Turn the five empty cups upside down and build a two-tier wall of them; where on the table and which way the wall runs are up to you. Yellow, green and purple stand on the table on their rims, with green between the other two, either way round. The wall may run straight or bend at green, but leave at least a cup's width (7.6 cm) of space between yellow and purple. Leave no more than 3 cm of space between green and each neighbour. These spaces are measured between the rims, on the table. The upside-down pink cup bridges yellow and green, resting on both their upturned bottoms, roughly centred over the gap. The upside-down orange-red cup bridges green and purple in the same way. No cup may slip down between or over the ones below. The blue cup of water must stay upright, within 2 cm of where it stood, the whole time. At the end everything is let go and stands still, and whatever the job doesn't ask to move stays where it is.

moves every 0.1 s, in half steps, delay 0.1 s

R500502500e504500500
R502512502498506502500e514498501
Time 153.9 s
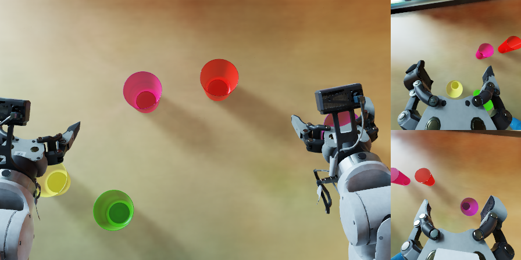C578 R561744317487561579598494520121e579737194 L438733310509561579600498491121e435733183

R504524502494512506500e528494502
R506538498492514506500e540490502
R514546497492518504500e548488503
R523558491488522501500e554484505
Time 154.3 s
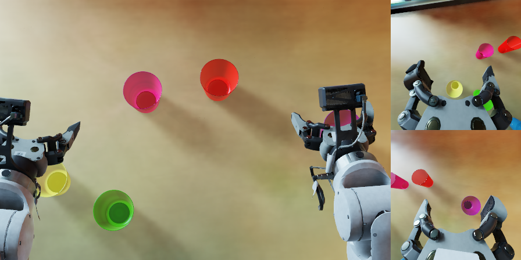C578 R563750317494563577600500508121e586735194 L438733310509561579600498491121e435733183

R531566486486524499500e556482505
R539566482488524495500e556480505
R545562478488524493500e552478505
R545556474488522493500e544480504
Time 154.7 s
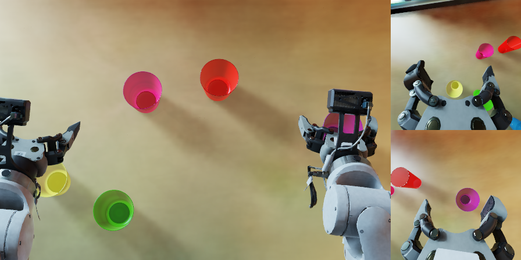C578 R569760314506569572600500492121e594732195 L438733310509561579600498491121e435733183

R539542478492518494500e534484504
R527526485494510496500e522488501
R512514493e510494501
R504504498
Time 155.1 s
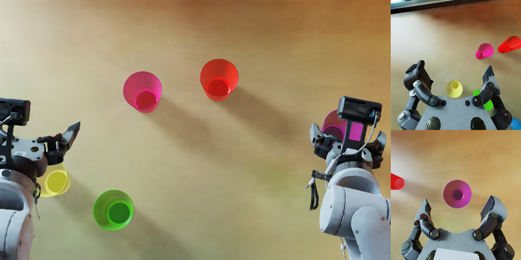C578 R576767310516572568598496481121e600730196 L438733310509561579600498491121e435733183

hold
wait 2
R502516504500500498487
R502528508500500498487
R500536508500500500491
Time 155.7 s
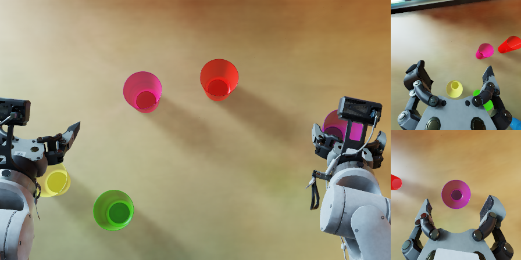C578 R577770311517572568598495481110e599730196 L438733310509561579600498491121e435733183

R497534510
R498532508e474512499
R498530508e474512499
R502522508
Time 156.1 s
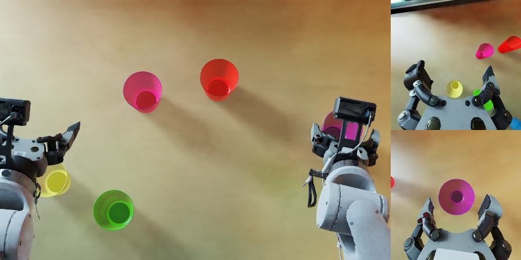C578 R576776312516572568598495482109e597731196 L438733310509561579600498491121e435733183

R502516506
R500504504
hold
hold
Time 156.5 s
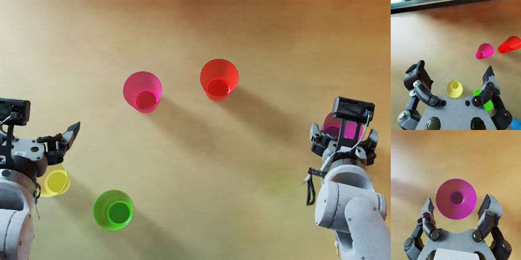C578 R577778313517572568598495481109e595732196 L438733310509561579600498491121e435733183

hold
R500498502500500502460 L500500500500500500463
R500498502500500500460 L500500500500500500463
R500498502500500500460 L500500500500500500473
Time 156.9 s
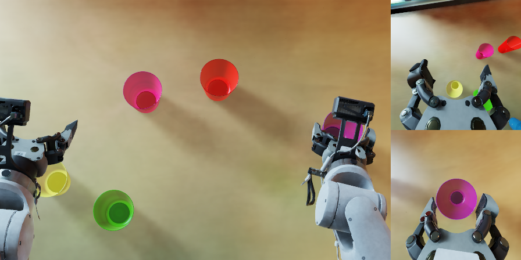C578 R576778313516572568598496481090e595732196 L438733310509561579600498491102e435733183

R500500500500500500460 L500500500500500500492
R498500500500500500460
R498500500500500500460
R494476500501498512490
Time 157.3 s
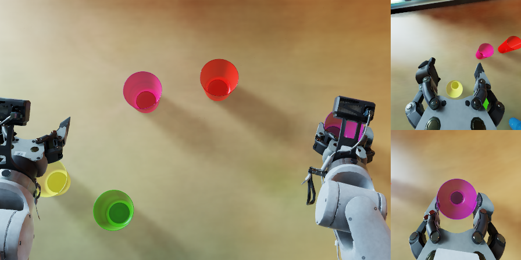C578 R577778313516572568598496481081e595732196 L438733310509561579600498491085e435733183

R490452499503496524490
R468440498506492538490
R442448495507490546490
R422456492509492553490 L516496499499502486500
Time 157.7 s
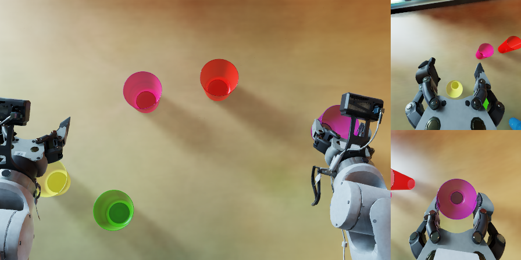C578 R568769313493571570597522488081e594732193 L438733310509561579600498491085e436733183

R412460491509492555490 L534494498499502474500
R408464491507490556490 L552486499500504458500
R408464493507490556490 L566484498499506446500
R410466493507492556490 L568486500497504442500
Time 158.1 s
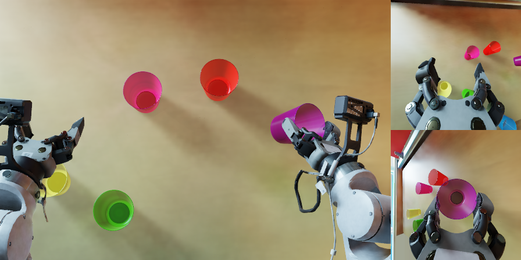C578 R551762312464560572584554496081e587734188 L446731309525557578596475488085e440733184

R410468491505492556490 L570490500497504442500
R410468491505490554490 L572498498497506440500
R410466493505490554490 L570506496497506440500
R408468493505490556490 L570520496495504440500e531496484
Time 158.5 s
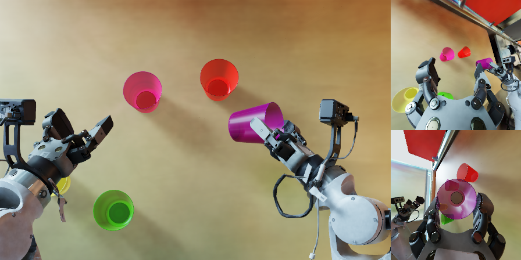C578 R531755310439537570556583505081e576736186 L460728309551542575576437484085e450733184

R406466495507490556490 L570528496495504440500e523496481
R408468493505490554490 L574540494495508442500
R412468493503490550490 L576542494495508440500
R448484497502494528490e465502510 L544530496496504464500e495500490
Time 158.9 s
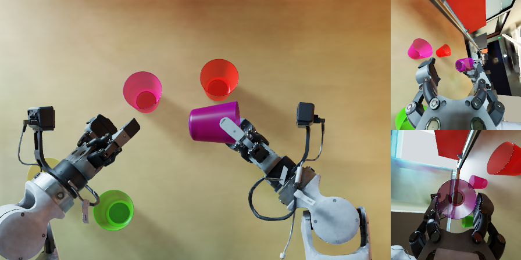C578 R512748309425506566520597513081e566737187 L473733308567517572542411482085e456732182

R466492498501496518490 L542526500496502468500e486502491
R472488498501498518490 L562524499498506458500
R478494499501498512490 L574526502494506458500
R490498499e496500504 L540512506497502478500e490502505
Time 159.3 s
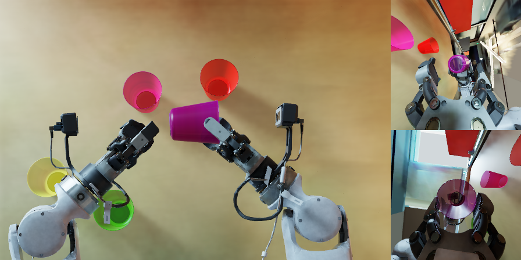C578 R505745309424494564505599515081e561737189 L482739308571499570515403483085e457732182

L536498510501502482500e478504507
L540502508499504482500
L550502509497504480500
L528498508501502488500
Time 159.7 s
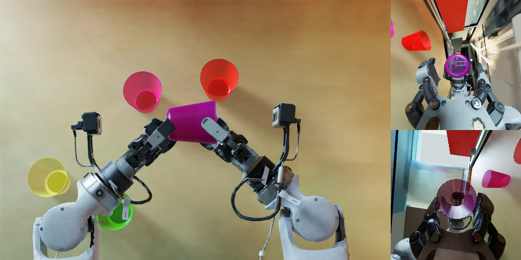C578 R504745309423493564504599515081e560737189 L489740310571489569500401484085e456733184

L512498503e490502503
Le486502499
hold
hold
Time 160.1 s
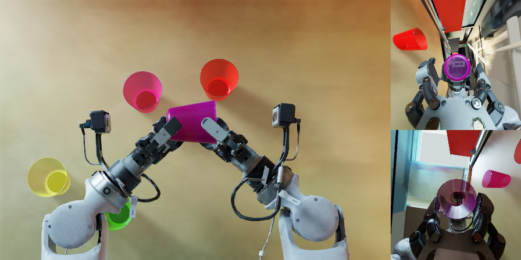C578 R504745309423493564504599515081e560737189 L492740311571486569497401483085e456733185

hold
hold
L500500500500500500460
L500500500500500500460
L500500500500500500460
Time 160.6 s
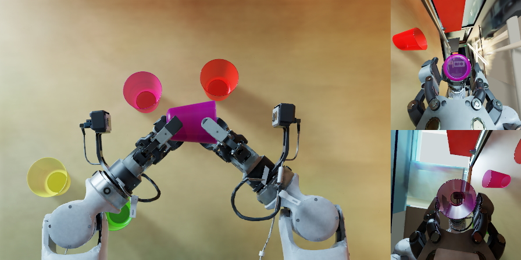C578 R504745309423493564504599515081e560737189 L492740311572486569497401483068e456733185

L500500500500500500463e486502497
L500500500500500500464e486502497
L500500500498500500464
hold
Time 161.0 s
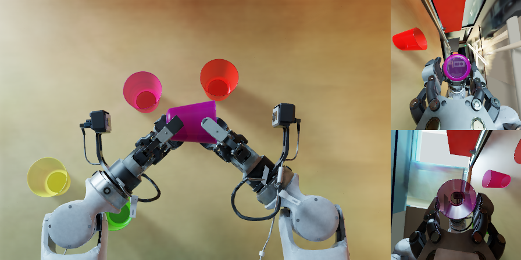C578 R504745309423493564504599515081e560737189 L492740311572486569497401484062e455733185

hold
hold
hold
R500500500500500500528
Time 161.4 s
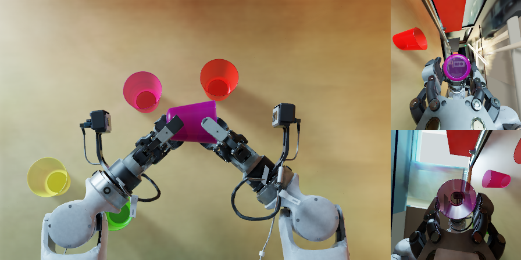C578 R504745309423493564504599515081e561737189 L492740311572487569497401484062e455733185

R500500500500500500528
R528502498492498500524 L480502497501502512490
R556504493486498499507 L458504496503502526490e454504493
R604502500480498497500 L470514498504504542490e452504495
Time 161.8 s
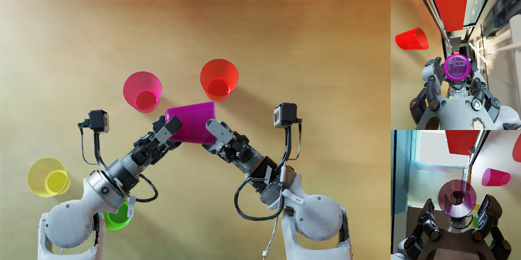C578 R507745308422495563503599511108e562737189 L490740311573490568501401484062e453733184

R626504501474496497500 L498524498503506552490
R638500510474498497500 L526524499503506554490
R632498511474498497500 L536524502505506554490
R602496512482498497500 L542524500505508554490
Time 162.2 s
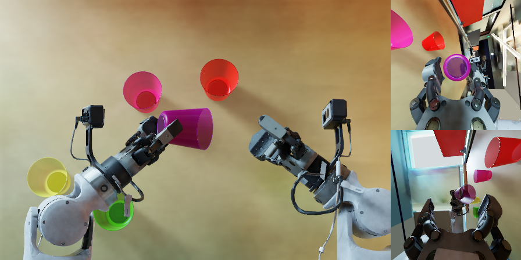C578 R529746307420507560503600492108e573737189 L491745311573517566536408483062e446734184

R574496508490500495500 L542526500503508556490
R536500504494500498500 L542524500503508556490
R516500503 L544522500505510554490
L544522500505510554490
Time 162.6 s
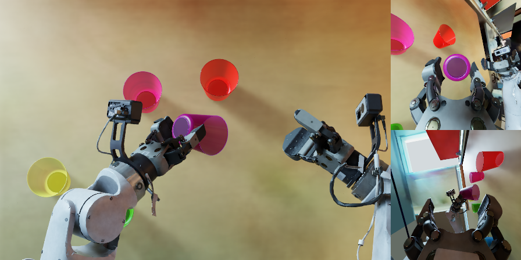C578 R541746308420513559506599486108e581736192 L502752311562547563572434479062e444734189

L544524500503508556490
L544524500503508556490
L546526501503510554490
L540532502503510552490
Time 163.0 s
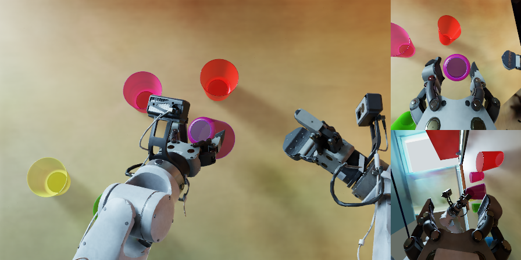C578 R542746308420513559506599486108e581736192 L510758310543566561590463476062e445733197

L536536502503508550490
L522540503502506538490
L514540503503506526490
L500526502501502514490
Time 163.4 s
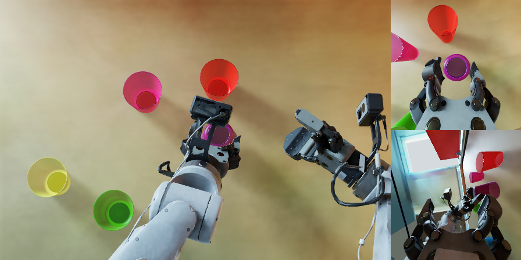C578 R542746309420513559505599486108e581736192 L517766310525575561595492471062e449732206

L500508500
L500498504
hold
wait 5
L500508500
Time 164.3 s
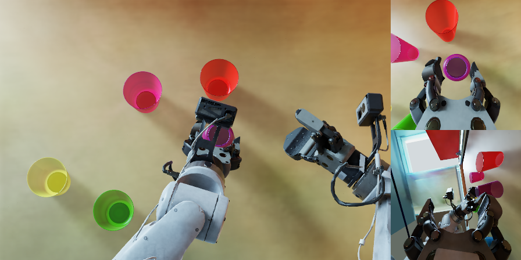C578 R542746309420513559505599485108e581736192 L517769311522576561596496471062e450732207

L500514500
L500520498
L500522496
L500522498
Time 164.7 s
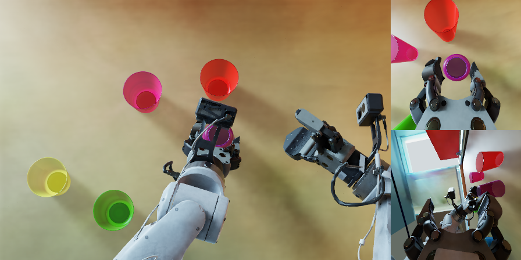C578 R542746309420513559505599485108e581736192 L517771311522576561596496471062e450732207

L500520498
L500516498
L500512498
L500506498
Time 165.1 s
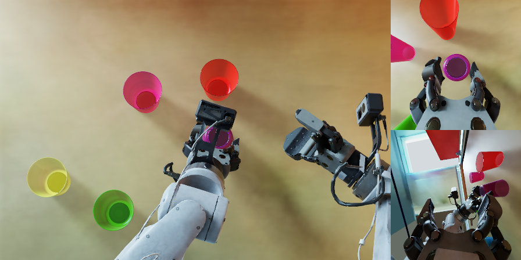C578 R542746309420513559505599485108e581736192 L517774311522576561596496471062e450732206

hold
hold
hold
L500502498498500498540
L500502498498500498540
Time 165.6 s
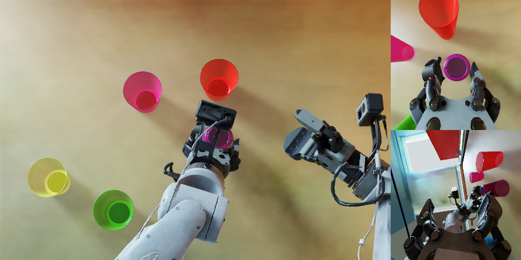C578 R542746309420513559505599485108e581736192 L517775311522576561595496471066e449732206

L490472493500506500540
L485442487502512500523
L444436461504518498509
L408452431504522498500
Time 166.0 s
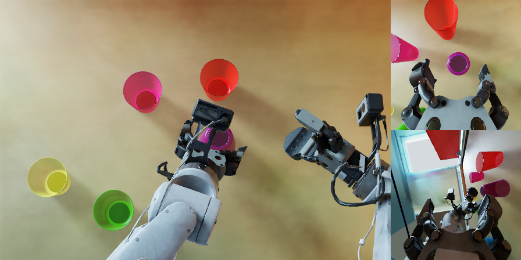C578 R542746309420513559505599485108e581736192 L515768308526576560593495465106e444732204

L378472417502522500500
L381476413502524498500
L377488413504524498500
L375500411504522500500
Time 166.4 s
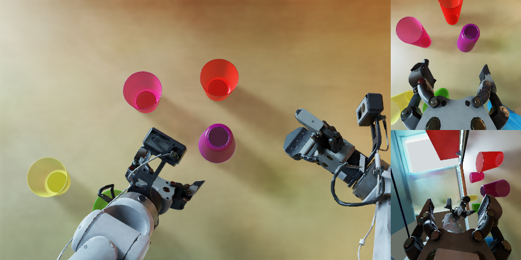C578 R542746309420513559505599485108e581736192 L491761289540573555584495446107e417726186

L379514413502522502500
L384520415502522502500
L409520435500516502500e429416438
L433516452498510502500e458438458
